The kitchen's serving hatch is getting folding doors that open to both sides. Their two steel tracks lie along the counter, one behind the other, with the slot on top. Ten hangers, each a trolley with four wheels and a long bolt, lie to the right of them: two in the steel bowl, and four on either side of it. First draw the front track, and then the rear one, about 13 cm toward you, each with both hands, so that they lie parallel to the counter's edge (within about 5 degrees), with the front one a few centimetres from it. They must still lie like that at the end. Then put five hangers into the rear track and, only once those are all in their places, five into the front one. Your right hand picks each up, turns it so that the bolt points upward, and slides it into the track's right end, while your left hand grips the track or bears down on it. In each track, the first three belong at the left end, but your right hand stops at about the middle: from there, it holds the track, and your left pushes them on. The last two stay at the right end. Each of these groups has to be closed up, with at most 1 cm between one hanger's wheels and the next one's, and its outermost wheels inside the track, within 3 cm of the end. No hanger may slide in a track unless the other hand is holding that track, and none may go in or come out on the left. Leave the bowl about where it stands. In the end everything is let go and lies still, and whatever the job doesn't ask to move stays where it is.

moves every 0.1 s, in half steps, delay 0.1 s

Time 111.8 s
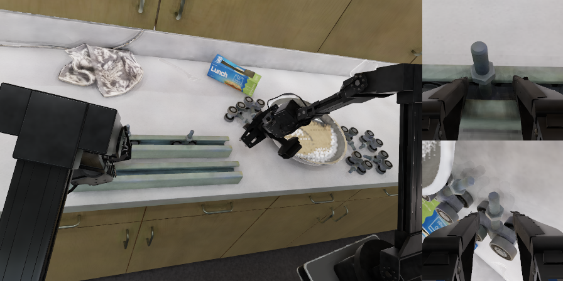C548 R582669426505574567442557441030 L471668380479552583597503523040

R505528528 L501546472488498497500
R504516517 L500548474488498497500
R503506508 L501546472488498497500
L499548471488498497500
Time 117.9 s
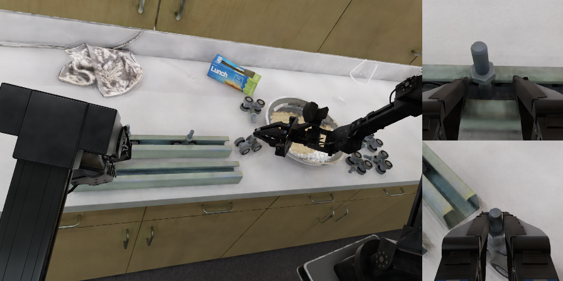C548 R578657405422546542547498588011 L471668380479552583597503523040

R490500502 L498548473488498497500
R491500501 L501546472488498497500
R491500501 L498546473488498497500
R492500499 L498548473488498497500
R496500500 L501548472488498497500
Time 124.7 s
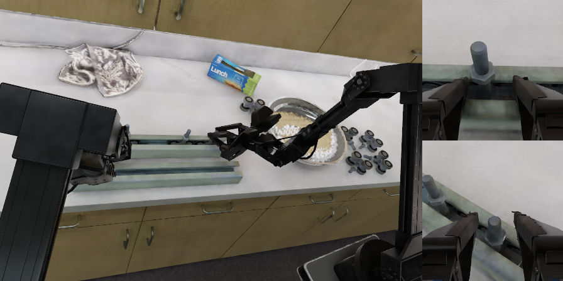C548 R545658397433543560566499575032 L471668380478552583597503523040

R538470466 L498520473488498497500
R558454481490520504500 L500500474487498499500
R577452493482538507500 L501478477490500498500
R616462514471566516532 L502464470492500499500
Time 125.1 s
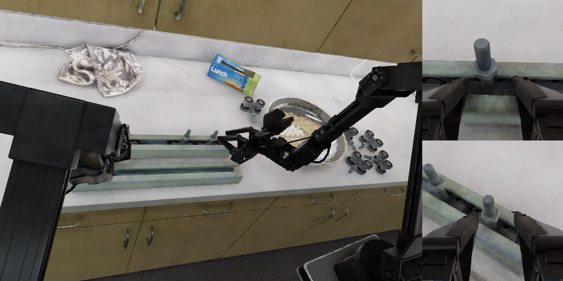C548 R553655393437546563571503570032 L471667378478555581597503524040

R641472527466586525532 L505452467
R662472538466600534520 L497456446
R668468540470606540500 L490468426
R666462533479606545500 L470484407
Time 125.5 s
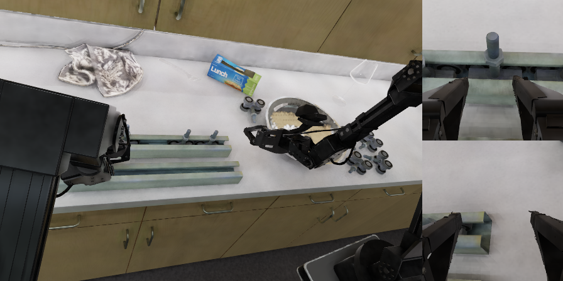C548 R577649400466552579594527523064 L471661371479558579597503524040

R664464524483606549500 L451494399
R655464513490604554500 L438500396
R653468504494604556500 L436504395
R643470495499600558500 L453504415
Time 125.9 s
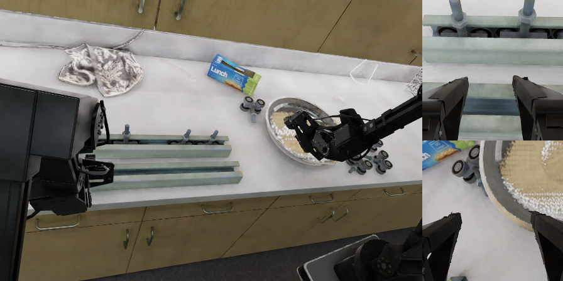C548 R606643406503555583574555461064 L464659354479557579597503524040

R637474490503600560500 L467504434500502500500
R627476486510598563500 L484502461
R618478483514598565500 L491502479
R608484481518596564500 L498504490
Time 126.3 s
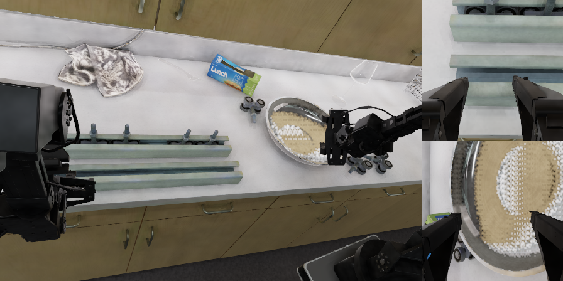C548 R630640404531561573514573433064 L458659344480557580597503523040

R600490479520594565500 L499504493
R591496480523594564500 L497506492
R585502479525592565500 L497506492
R577508483529592564500 L498504495
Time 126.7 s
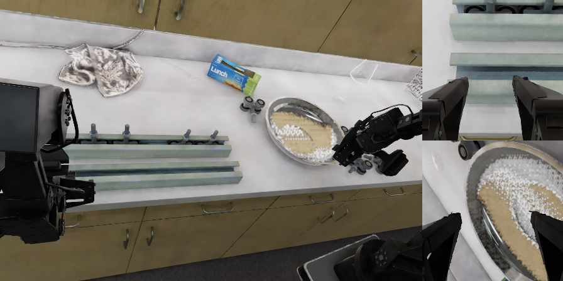C548 R649640400544569558448572455064 L459659344480557580597503522040

R572516485531592565500 L499504497
R565532486532592563500
R558546486531592565500
R554560490529592564500
